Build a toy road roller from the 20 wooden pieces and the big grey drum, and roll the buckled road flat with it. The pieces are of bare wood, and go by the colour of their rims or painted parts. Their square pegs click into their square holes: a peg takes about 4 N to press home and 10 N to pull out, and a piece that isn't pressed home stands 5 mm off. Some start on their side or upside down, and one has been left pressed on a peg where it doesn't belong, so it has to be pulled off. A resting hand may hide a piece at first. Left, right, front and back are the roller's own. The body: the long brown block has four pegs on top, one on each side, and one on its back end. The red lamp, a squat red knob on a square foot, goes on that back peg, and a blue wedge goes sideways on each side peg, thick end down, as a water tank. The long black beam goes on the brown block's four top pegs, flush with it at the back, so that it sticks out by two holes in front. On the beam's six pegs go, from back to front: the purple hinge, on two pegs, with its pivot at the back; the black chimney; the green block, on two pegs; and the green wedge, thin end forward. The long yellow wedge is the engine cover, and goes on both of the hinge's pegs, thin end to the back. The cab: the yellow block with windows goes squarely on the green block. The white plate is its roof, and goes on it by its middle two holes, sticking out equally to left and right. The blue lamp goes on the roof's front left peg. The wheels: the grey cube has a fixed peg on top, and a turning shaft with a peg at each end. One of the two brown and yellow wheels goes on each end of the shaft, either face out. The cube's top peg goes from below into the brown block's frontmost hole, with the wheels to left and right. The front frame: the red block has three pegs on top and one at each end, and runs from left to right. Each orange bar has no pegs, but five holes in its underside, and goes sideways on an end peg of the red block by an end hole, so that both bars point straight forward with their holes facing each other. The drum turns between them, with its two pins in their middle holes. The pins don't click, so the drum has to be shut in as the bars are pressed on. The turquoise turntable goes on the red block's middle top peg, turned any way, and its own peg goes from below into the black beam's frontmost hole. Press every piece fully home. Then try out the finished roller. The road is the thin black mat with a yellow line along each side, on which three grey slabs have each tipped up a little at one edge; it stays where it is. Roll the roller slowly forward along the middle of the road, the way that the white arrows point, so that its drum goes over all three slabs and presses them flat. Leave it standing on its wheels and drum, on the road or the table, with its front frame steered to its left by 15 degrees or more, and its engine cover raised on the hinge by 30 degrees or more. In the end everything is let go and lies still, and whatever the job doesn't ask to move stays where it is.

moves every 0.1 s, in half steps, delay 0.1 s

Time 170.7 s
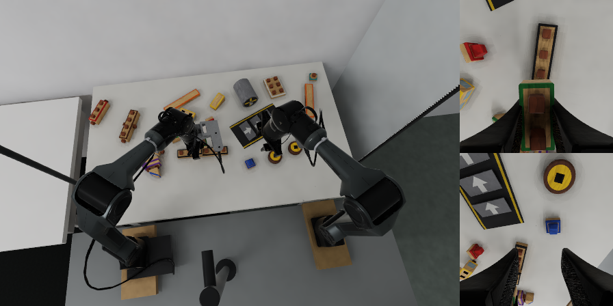C567 R522691340474596503530511405049 L470703342509599514521511403031

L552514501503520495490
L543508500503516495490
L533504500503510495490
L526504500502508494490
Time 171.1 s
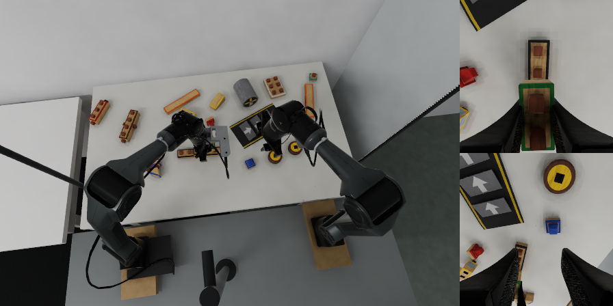C567 R522691340474596503530511405049 L475707343510599513513512402031

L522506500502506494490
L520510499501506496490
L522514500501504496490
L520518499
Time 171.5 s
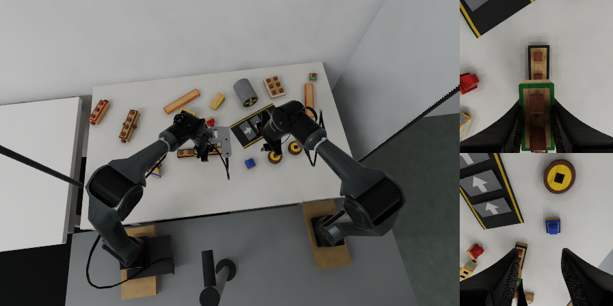C567 R522691340474596503530511405049 L477710343511598514510513401031

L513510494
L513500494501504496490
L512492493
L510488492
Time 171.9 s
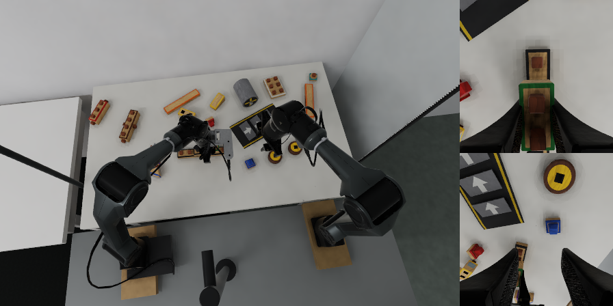C567 R522691340474596503530511405049 L478713344510599513509512401031

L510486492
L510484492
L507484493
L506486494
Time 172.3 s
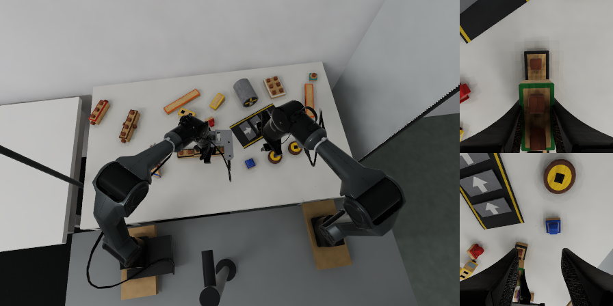C567 R522691340474596503530511405049 L478713343511599513509512401031

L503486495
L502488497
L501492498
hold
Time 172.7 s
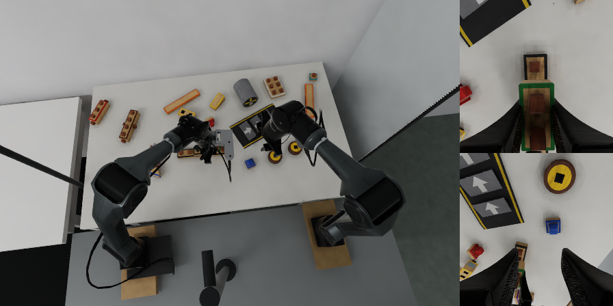C567 R522691340474596503530511405049 L479712343513598514509513401031

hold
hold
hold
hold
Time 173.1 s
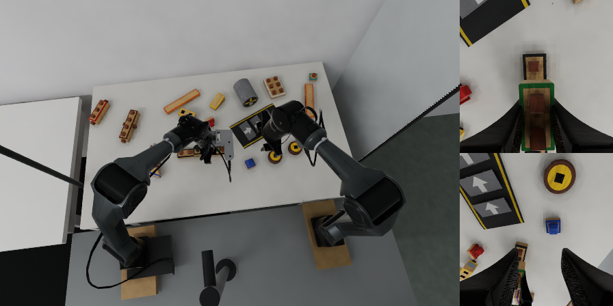C567 R522691340474596503530511405049 L479712343512598513508512401031

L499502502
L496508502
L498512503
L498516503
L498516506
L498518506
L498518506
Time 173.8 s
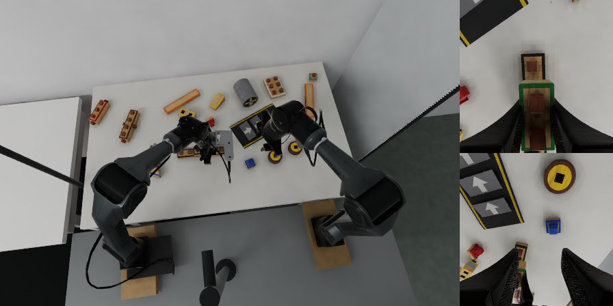C567 R522691340474596503530511405049 L479713342513598513508512401031

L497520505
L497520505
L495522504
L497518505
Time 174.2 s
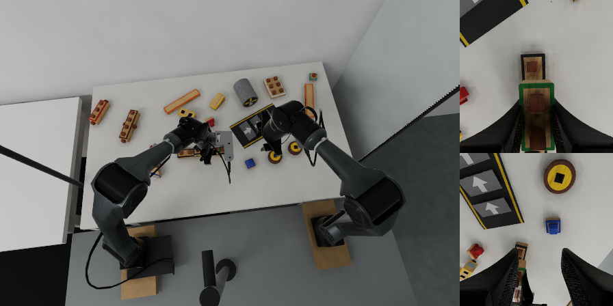C567 R522691340474596503530511405049 L479713342513598513508512401031

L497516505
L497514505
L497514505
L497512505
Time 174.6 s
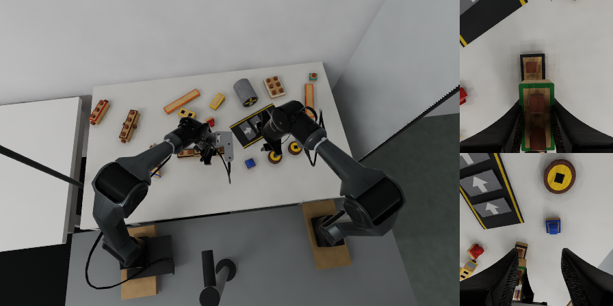C567 R522691340474596503530511405049 L479714342513598513508512401031

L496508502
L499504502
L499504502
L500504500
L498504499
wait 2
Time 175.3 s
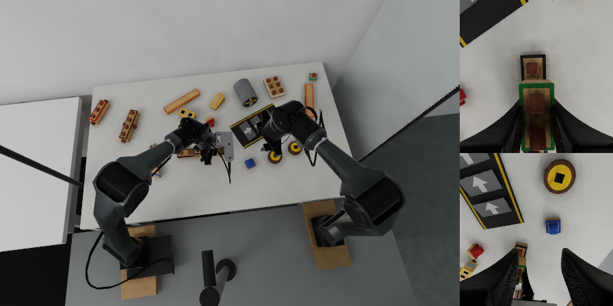C567 R522691340474596503530511405049 L479715343513598514508513401031

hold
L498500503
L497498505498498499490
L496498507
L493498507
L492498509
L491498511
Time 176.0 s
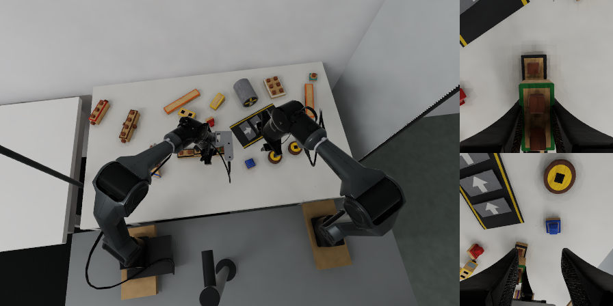C567 R522691340474596503530511405049 L479715343514598513509512401031

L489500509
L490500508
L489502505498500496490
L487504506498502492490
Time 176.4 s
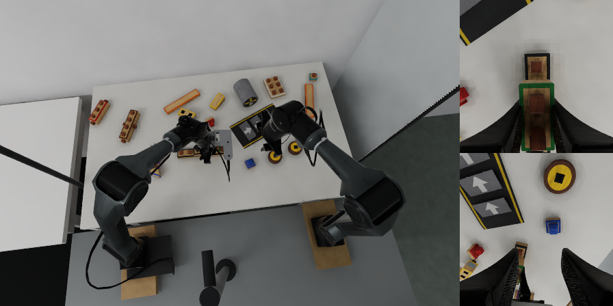C567 R522691340474596503530511405049 L479715344515598513509512401031

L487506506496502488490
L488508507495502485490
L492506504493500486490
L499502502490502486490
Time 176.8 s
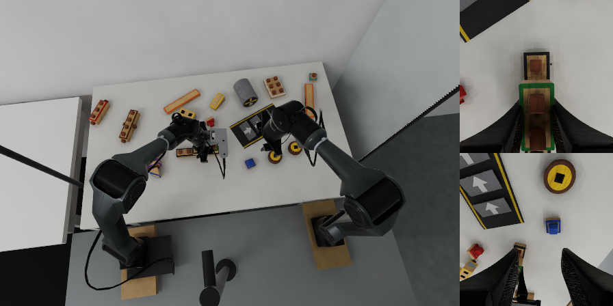C567 R522691340474596503530511405049 L477716345521597511509509401031

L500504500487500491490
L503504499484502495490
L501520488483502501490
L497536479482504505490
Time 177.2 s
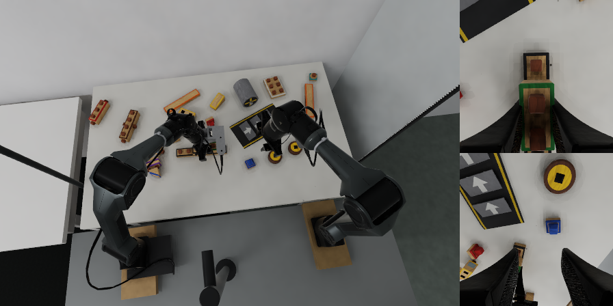C567 R522691340474596503530511405049 L477717345526596504510502400031

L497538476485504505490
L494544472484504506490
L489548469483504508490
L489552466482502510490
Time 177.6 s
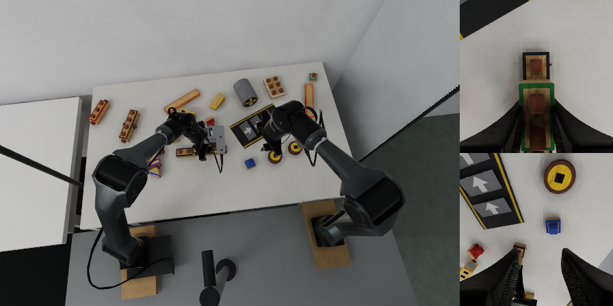C567 R522691340474596503530511405049 L477718345526597503510500400031

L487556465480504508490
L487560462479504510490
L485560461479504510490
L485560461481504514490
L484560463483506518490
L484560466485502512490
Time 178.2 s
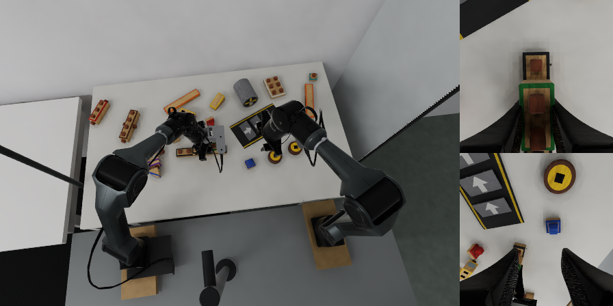C567 R522691340474596503530511405049 L477718345526597503510500400031

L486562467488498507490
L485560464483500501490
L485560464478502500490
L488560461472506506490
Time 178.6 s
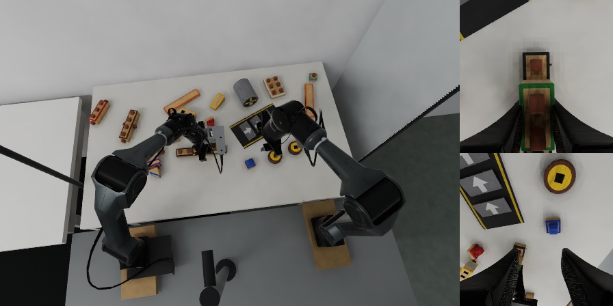C567 R522691340474596503530511405049 L477718345526596504510501400031

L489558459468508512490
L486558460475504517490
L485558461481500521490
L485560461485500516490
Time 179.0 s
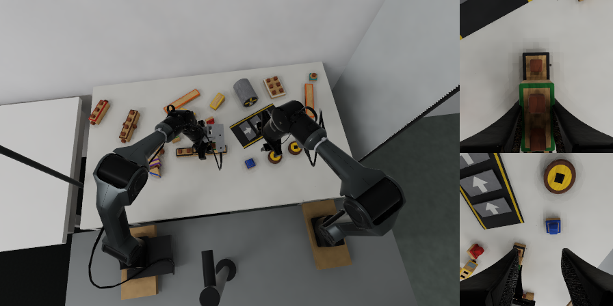C567 R522691340474596503530511405049 L477718345526597500510497400031

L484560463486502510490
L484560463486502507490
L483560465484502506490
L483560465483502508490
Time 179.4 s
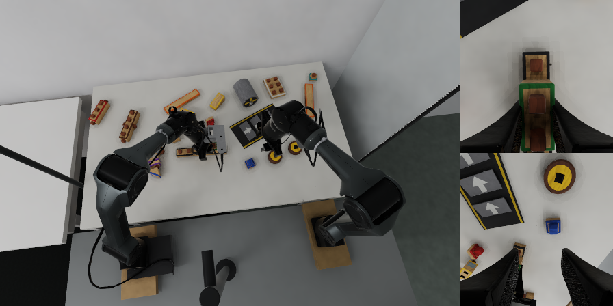C567 R522691340474596503530511405049 L477718345525597502510499400031

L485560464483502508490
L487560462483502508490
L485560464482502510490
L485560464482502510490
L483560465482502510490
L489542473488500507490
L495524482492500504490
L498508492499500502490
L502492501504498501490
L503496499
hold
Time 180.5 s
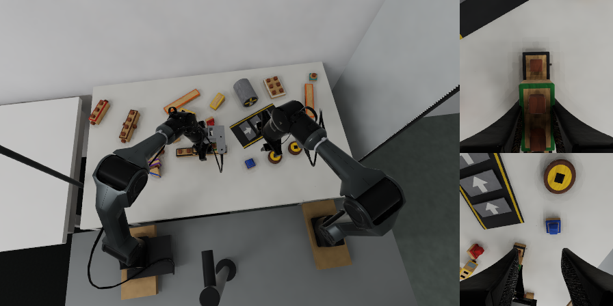C567 R522691340474596503530511405049 L477718345525597502510500400031

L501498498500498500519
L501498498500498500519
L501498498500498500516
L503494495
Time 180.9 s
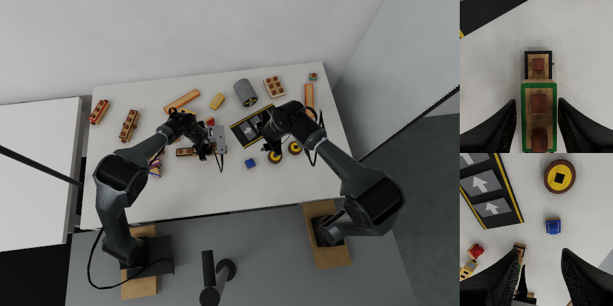C567 R522691340474596503530511405049 L476719346525597504511501401048

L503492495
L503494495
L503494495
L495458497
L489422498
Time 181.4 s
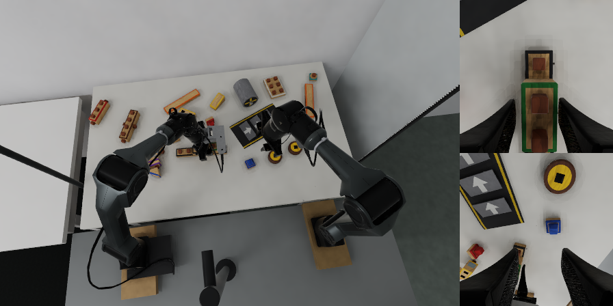C567 R522691340474596503530511405049 L476718345525597503511501401049

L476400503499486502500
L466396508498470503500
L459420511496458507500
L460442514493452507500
